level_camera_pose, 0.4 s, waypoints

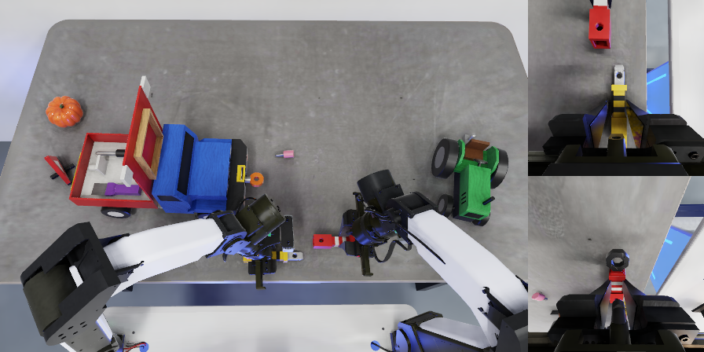R 174 792 198, -30 95 1, -1 1 -100, 18. L 21 822 175, 37 93 0, 2 -1 -100, 32. Camera 835, 1 91 41, 100 -1 0
R543698300470595501499501400018 L505706294537593500502499400032

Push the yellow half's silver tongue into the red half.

R542698293470595499500499400000 L506705294546589500502499400031
